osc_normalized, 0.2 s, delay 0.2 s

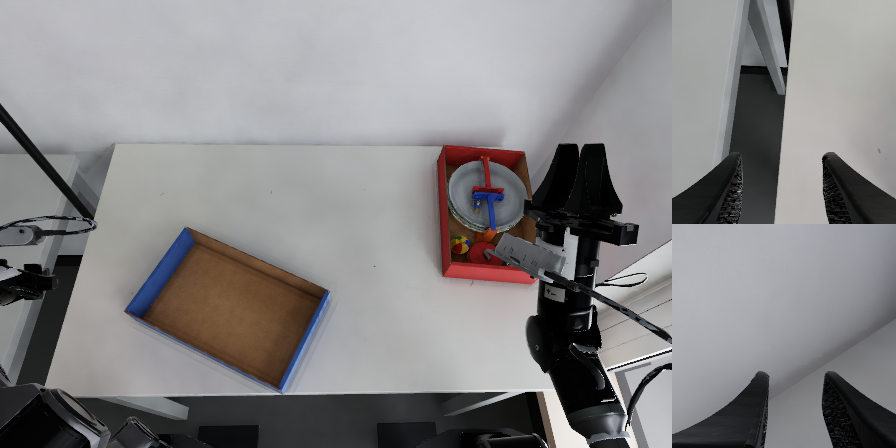R 279 -267 499, 73 6 68, -66 -18 73, 32. L 259 491 169, 52 14 -84, 12 -99 -9, 45. Camera -3 1 850, 48 -3 -87, 1 -100 3

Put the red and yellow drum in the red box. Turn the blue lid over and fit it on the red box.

[-0.003, -0.008, 0.003, 0.294, 0.025, 0.271, -1.00, 0.040, -0.141, -0.061, -0.024, 0.006, -0.128, 0.04]
